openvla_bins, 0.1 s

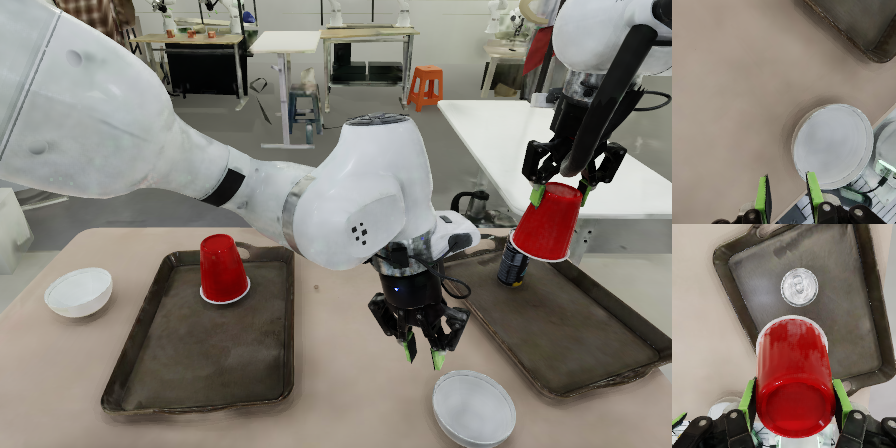R 365 -39 671, -3 84 54, 100 2 2, 68. L 126 185 576, 24 87 44, 82 7 -57, 33. Camera 576, 1 -84 -54

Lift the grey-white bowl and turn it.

129 128 128 128 128 128 204 130 133 129 127 126 129 99
